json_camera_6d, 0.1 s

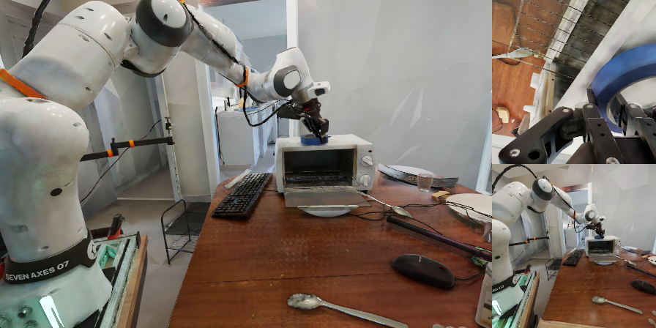R 289 -95 922, 45 81 39, -34 -24 91, 20. Camera 407, -7 -96 -28
{"arm": {"position": [0.289, -0.095, 0.922], "rotation": [-0.824, 0.541, -0.168, -0.344, -0.243, 0.907], "gripper": 0.020}}

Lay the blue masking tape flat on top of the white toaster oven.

{"arm": {"position": [0.299, -0.095, 0.928], "rotation": [-0.828, 0.541, -0.147, -0.319, -0.239, 0.917], "gripper": 0.000}}
